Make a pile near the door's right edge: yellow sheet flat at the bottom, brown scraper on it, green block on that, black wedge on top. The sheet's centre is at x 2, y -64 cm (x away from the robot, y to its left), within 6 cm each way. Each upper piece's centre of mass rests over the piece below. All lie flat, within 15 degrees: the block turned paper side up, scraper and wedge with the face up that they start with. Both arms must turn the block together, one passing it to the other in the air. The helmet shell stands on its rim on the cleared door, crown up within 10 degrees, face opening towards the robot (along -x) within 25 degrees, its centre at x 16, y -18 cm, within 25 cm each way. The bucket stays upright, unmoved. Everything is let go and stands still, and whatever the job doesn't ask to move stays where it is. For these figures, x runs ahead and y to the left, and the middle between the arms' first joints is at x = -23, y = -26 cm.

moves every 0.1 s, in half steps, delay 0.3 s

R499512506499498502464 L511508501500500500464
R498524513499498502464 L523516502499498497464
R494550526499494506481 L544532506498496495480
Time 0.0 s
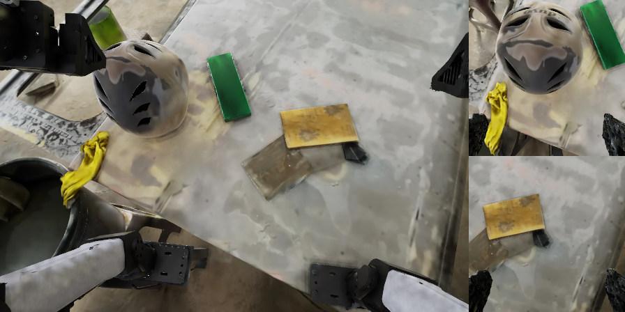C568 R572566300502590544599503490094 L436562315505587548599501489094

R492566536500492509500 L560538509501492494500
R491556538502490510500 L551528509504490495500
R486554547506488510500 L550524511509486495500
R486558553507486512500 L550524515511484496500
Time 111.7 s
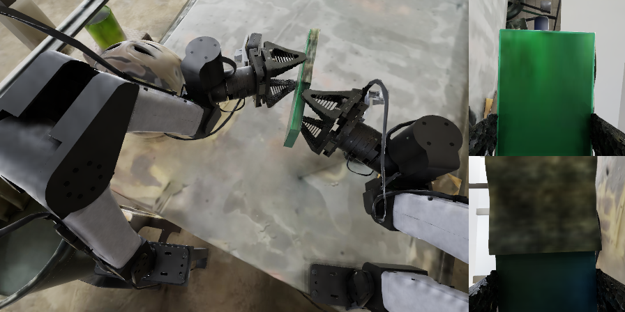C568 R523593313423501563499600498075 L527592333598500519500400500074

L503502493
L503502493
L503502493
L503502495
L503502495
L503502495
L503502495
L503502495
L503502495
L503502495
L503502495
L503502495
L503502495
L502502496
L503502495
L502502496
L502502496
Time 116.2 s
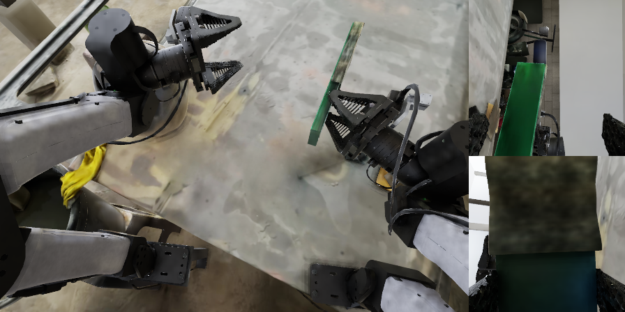C568 R538593313440509579519598504075 L495575336593503536504400499093

R555550491487524472490 L438478514481500507500
R546542491489520477490 L453478506485502504500
R545542490487518476490 L454480502486504502500
R545542489486516473490 L449484504484504501500
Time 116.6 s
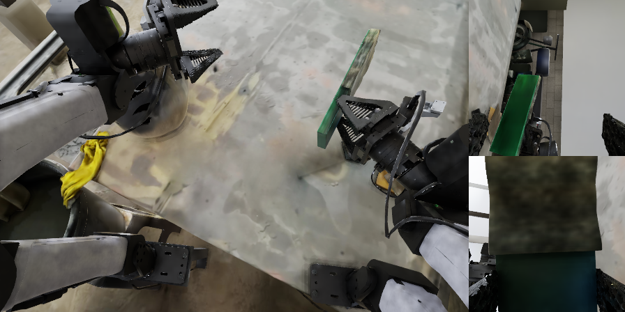C568 R545597312449517585530596498075 L485570340591507541507400503093

R553538488488518470490 L434480513484500501500
R545528490491514473490 L449484509486502502500
R545524490489514472490 L452494508484504501489
R547520489488514470490 L448504511480504499489
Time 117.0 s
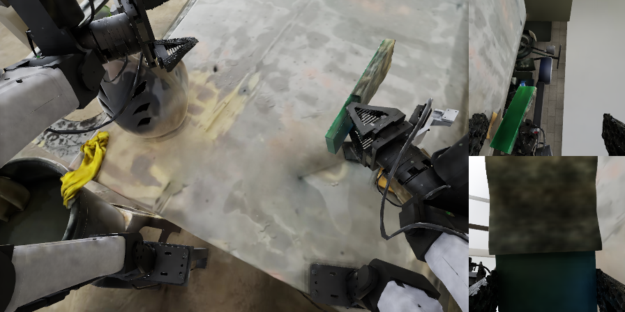C568 R551602311460526588539592490075 L474565343588510547509401505093

R553518488487514467490 L431504518479500497493
R545514490489512472490 L447514517479502497500
R543518485487510472490 L447524517478504494500
R544522481484508473490 L445526518477504493500
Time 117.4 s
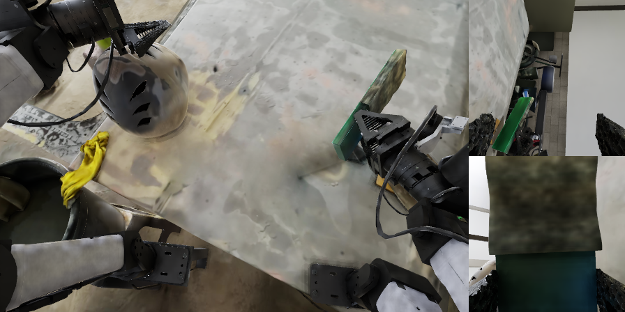C568 R558606309470535589548586483075 L463560346584513552513401505083

R552522479482510469490 L430524522478500494500
R544514483486508473490 L446522516479502492500
R539516479484506473490 L452526512480504490500
R541518475483504472490 L448532515480504490500
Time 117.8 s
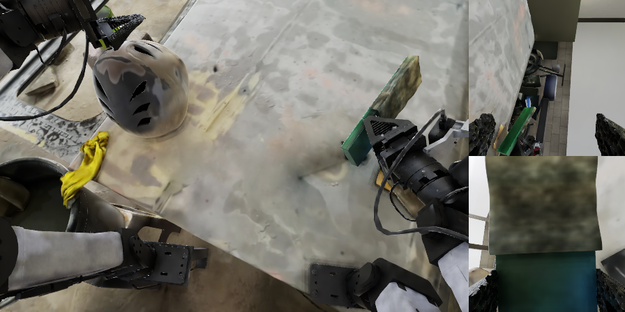C568 R564609306479544588556578474075 L451561351580517557514402510083

R547520472479504470490 L432534521481500489500
R540514477482504473490 L447532514481500489500
R537518473479502474490 L450538512482502487500
R537522469476500475490 L451540514483502485500
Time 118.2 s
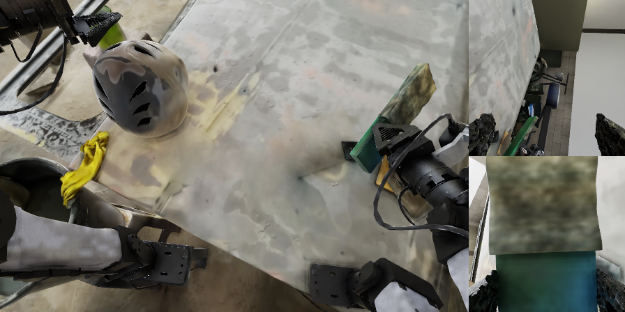C568 R570611303489552585564569467075 L440562355576521561516402514083

R544522464473502474490 L438546519485498486500
R534518470477500478490 L449544513483500485500
R531524468475498479490 L453548511484500483500
R533528465472496480490 L454552513485498484500
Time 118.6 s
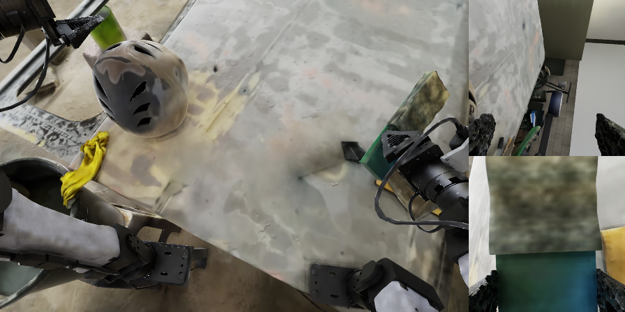C568 R576613300497560580571558459075 L429566357572524565516403518083

R538532458467496480490 L444562515485496484500
R530526466472496484490 L455554511485498484500
R527528462469494485490 L456562512487496485500
R525530457469494485490 L458568509489496486500
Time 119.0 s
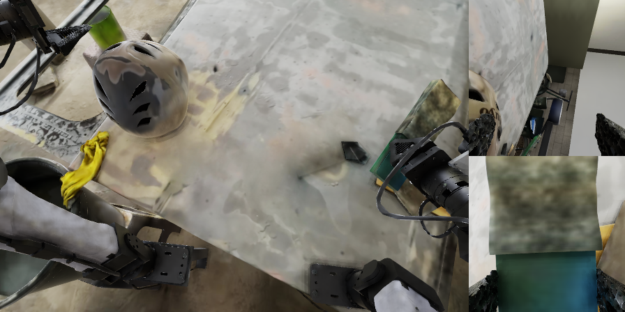C568 R582616295504567574576546454075 L419572359569526568514404523083

R531532453465494485490 L451580510489494486500
R524528460470494488490 L459580511487494485500
R520530459467492491490 L463596507487494485500
R520530454467490491490 L470604503487494485500
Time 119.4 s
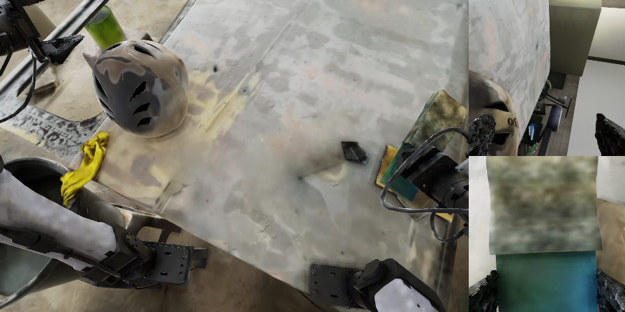C568 R586619290510574566580534450075 L411578360566526571512404525083

R523534447462490491490 L466612501485492484500
R517528455468490493490 L472598502485492484500
R511532459470490497490 L476600499485492484500
R508534460472490498490 L482604496488492483500
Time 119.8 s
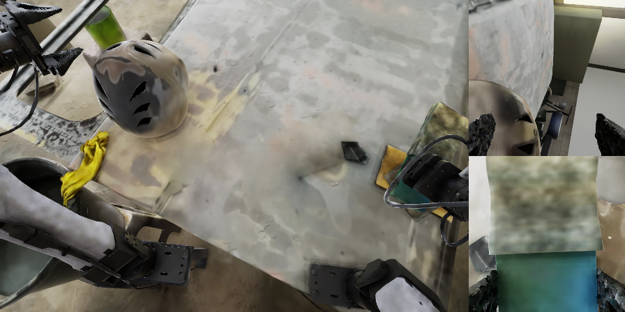C568 R591622285514581557583522448075 L405588360562527573510404527083

R511538459471490500490 L484614492488490483500
R506532465475492501490 L486606493488492483500
R501534470479492503490 L490594493490492484500
R499532475483494503490 L494580495492494485500
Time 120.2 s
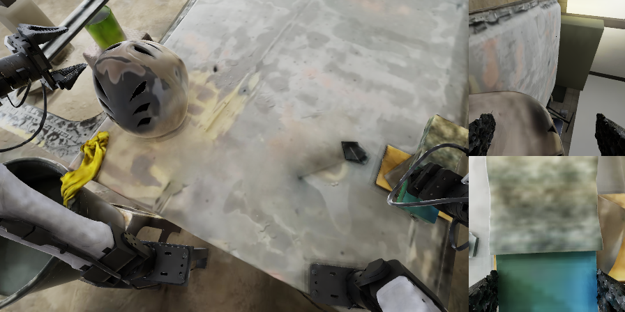C568 R594625281516586548585513449075 L401599359558529576508405530083

R498534477485496504490 L497576492492496485500
R494536480487496505490 L497574492490496484500
R493536481487498505490 L500570491490498484500
R492534480488498506490 L503558493490498484500
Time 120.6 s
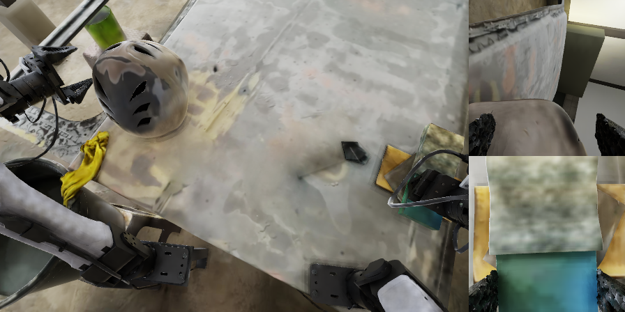C568 R595628279516589544587509451075 L399608358555529578506405531083

R490538480490500506490 L505556494491500482500
R487540481490498506490 L508554493491500482500
R486544482489500508490 L509558491489500481500
R488544483489500508490 L511560487487500481500
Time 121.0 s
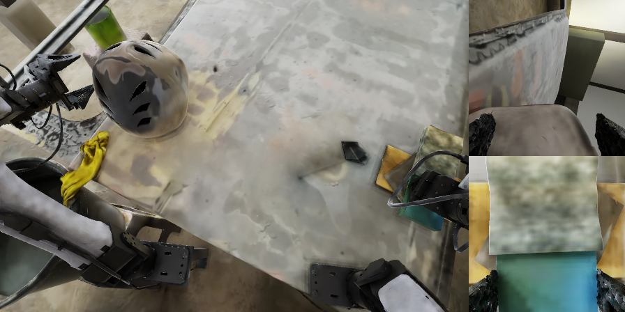C568 R596629279517589543587507452075 L398612358553529580505405531083

R488538483492500507490 L510556489489500481500
R488536483492500507490 L509550491488500483500
R487534485492500507490 L508546493488500483500
R487532485492500507490 L510542494488502483500
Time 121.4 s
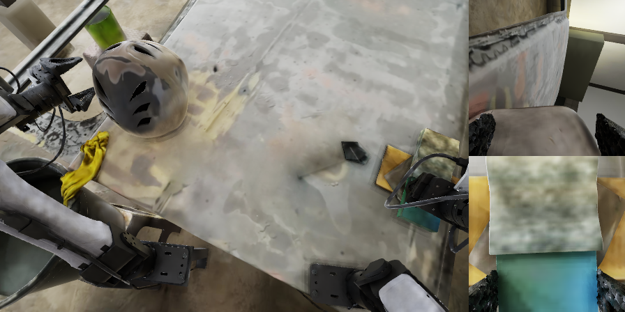C568 R596632278517589542587507451075 L398614357553529580505405531083

R486530482491500509490 L511542492489502481500
R485528481491500509490 L511542492489502481500
R485528481491500509490 L511536492490502484500
R485528481491500509490 L510520494494502488500
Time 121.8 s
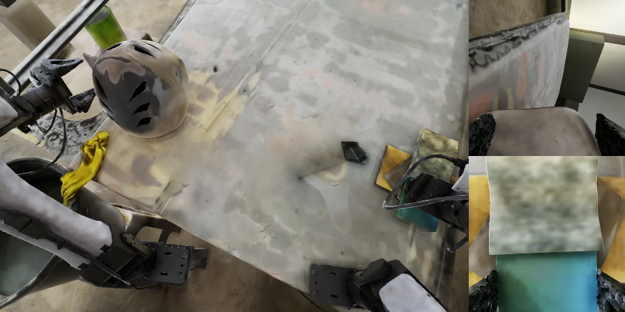C568 R596633279517589543587506451075 L398616357552529580504405532083

R485524484492500507490 L509502495499504493500
R490514489494498504490 L506496496500504496500
R494506495 L505496498
R495504496 L504498497
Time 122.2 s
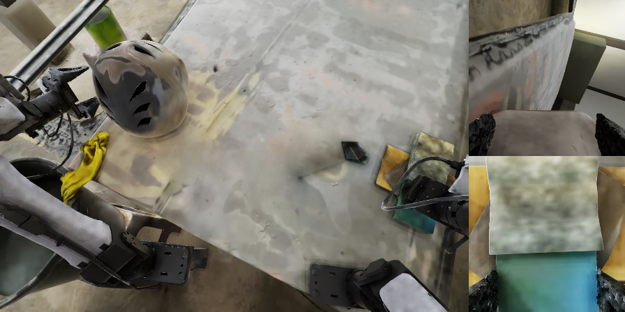C568 R595636277515590540587507451075 L399621356553530579499407536083

R495504496
R495504496
R495502496
R497502496
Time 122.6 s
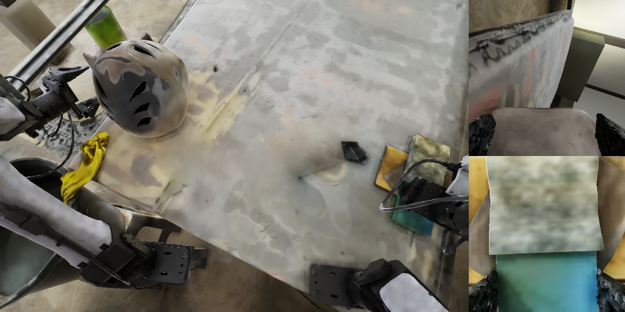C568 R595636277515591540587507452075 L399620356555529579498407536083

R497502496 L498498504
R497502496 L498496504
R496502498 L498496504
R496502498 L497496505
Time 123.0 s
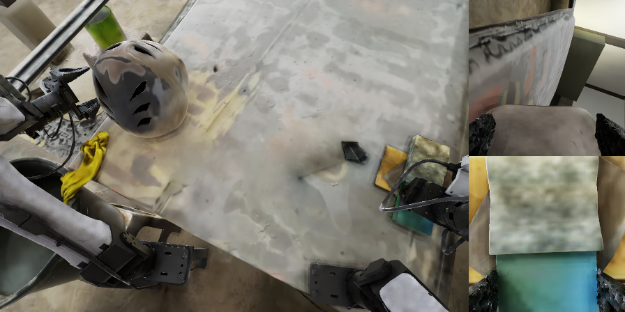C568 R595636277515591540587507452075 L400621356555529578497407537083

R496502498 L497496505
R497502496 L498496504
R497502496
R497502496
R496502498
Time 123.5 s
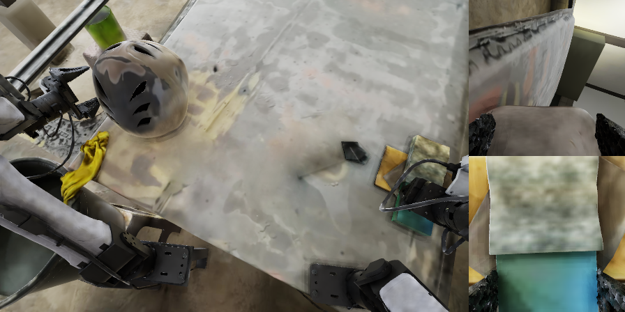C568 R595636277515591540587507452075 L399620356555529578498407536083

R496502498
R496502498
R497502496
R499500497499502502520
R498500499499502502520
R498500499499500502518
R501496503
R504492502
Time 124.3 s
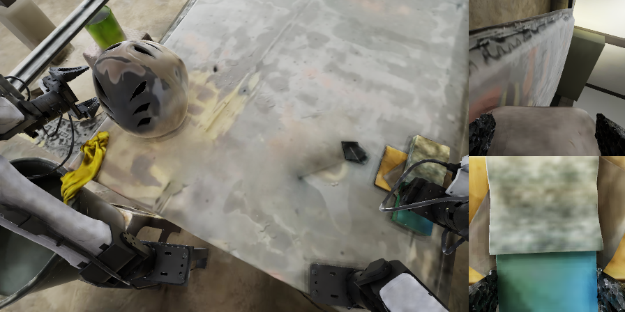C568 R594636276514591538587507452093 L399620356555529578498407536083

R503488504
R503470499
R502454496
R500432500504496495500
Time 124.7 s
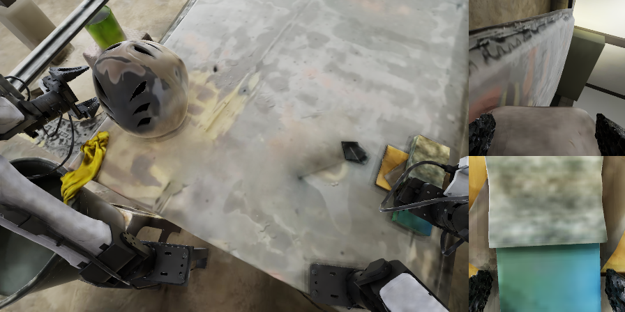C568 R593637275513592537587508451093 L399620356555529578498407536083

R498418508504492495500
R483430521498482499500
R467448533493472501500
R451474547486462502500
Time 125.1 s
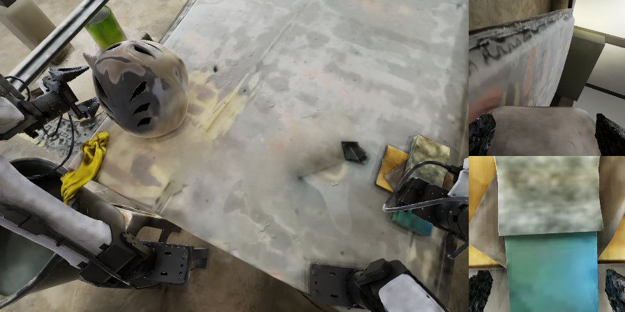C568 R593631274513592537587507452093 L399620356555529578498407536083

R447492554480456504500
R451500561477456502500
R456500563479456499500
R457498566482456496500
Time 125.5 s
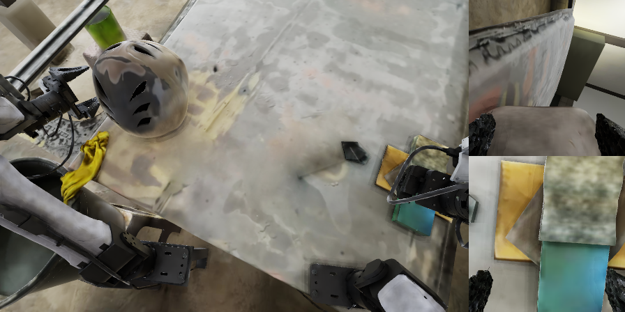C568 R586626281504594533595507468093 L399620356555529578498407536083

R457498566483456494500
R460498561483458494481
R465498554486462493481
R475496543487468494489
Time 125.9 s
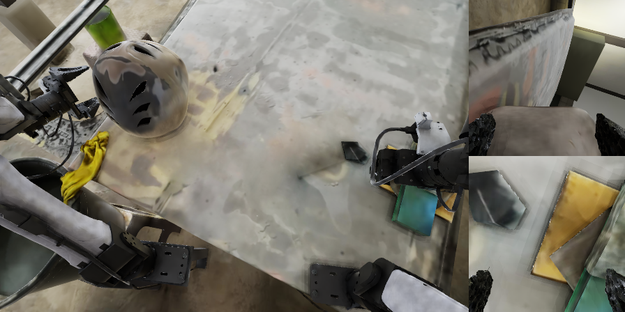C568 R577628292496598521600506492093 L399620356555529578498407536083

R479496534489472495500
R483496527491476496500
R484496524491480496500
R487496518493482497500
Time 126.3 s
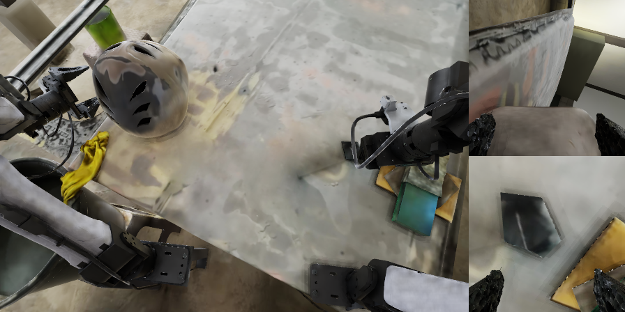C568 R571629300495599513599504510075 L399620356555529578498407536083

R490496517493484497500
R495496511496490498500
R494496513496490498500
R491496514495488497500
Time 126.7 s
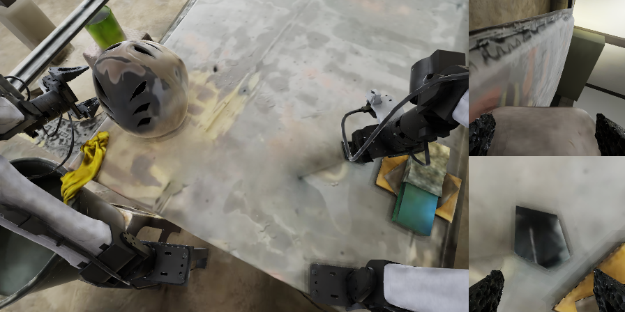C568 R569629303495599509598503519075 L399620356555529578498407536083

R489496519495486497500
R490496515496488498500
R497494507496492498500
R499494502
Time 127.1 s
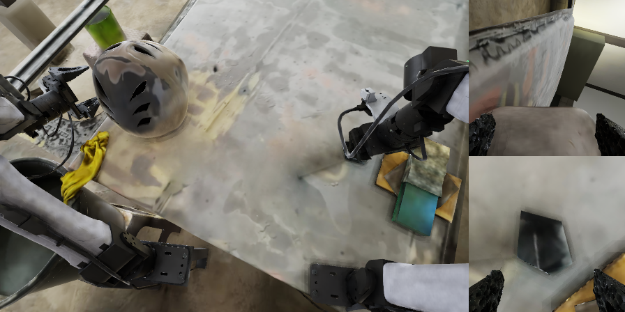C568 R567629305495600507597503523075 L399620356555529578498407536083

R498494504
R498494504
R498494504
R498496504
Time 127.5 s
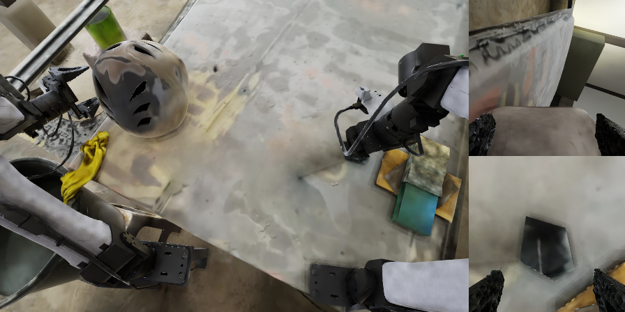C568 R567629305496600506597503525075 L399620356555529578498407536083

hold
hold
hold
hold
